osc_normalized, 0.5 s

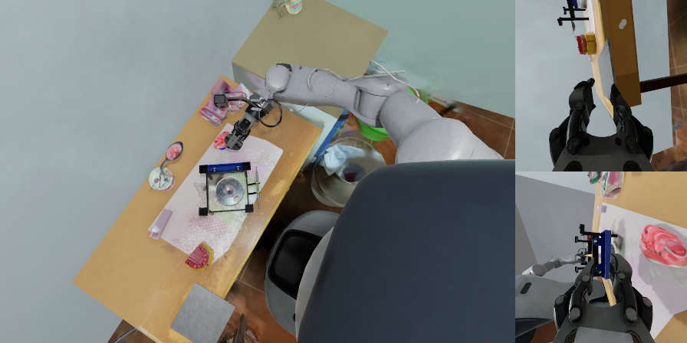R 426 -224 168, 22 95 -22, 16 -26 -95, 24. L 187 299 129, 72 -65 -24, -18 16 -97, 26. Camera 228 -7 972, 10 -22 -97, -90 -43 0

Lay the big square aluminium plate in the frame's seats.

[-0.002, 0.001, 0.002, -0.001, 0.002, 0.003, 0.61, 0.009, -0.013, -0.098, -0.048, -0.043, 0.007, 0.55]
